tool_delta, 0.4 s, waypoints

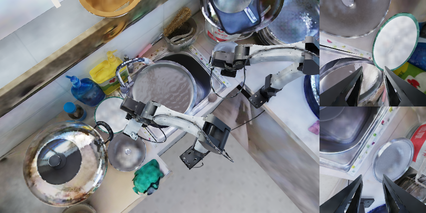R 334 1069 500, 6 94 34, 18 -34 92, 45. L -117 1052 240, -35 93 12, -85 -37 38, 48. Camera 1167, 0 96 27, 100 0 0

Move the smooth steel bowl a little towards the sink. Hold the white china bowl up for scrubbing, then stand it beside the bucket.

R497505504497499498499 L506504514499502486498
